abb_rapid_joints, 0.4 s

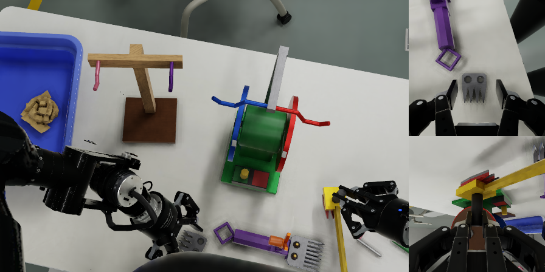R joints 40 -38 4 62 -123 -12 24, 370 -173 103, 37 65 -66, -86 50 2, 18. L joints -62 21 26 -82 -36 4 20, 212 94 50, -11 -51 -85, -98 19 1, 60. Camera 78 32 1034, 35 9 -93, 25 -97 0
T_ROB_R: MoveAbsJ [40.0,-38.2,4.0,62.1,-122.6,-11.9,23.8], vmax, fine, tool0;
T_ROB_R: g_MoveTo 17.7;
T_ROB_L: MoveAbsJ [-61.6,21.5,25.8,-82.4,-35.9,4.4,20.3], vmax, fine, tool0;
T_ROB_L: g_MoveTo 60.1;

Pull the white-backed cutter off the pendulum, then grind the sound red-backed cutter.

T_ROB_R: MoveAbsJ [40.2,-39.2,4.2,63.4,-122.3,-11.4,23.6], vmax, fine, tool0;
T_ROB_R: g_MoveTo 0.0;
T_ROB_L: MoveAbsJ [-62.3,22.4,25.8,-83.5,-35.9,4.7,20.4], vmax, fine, tool0;
T_ROB_L: g_MoveTo 61.2;
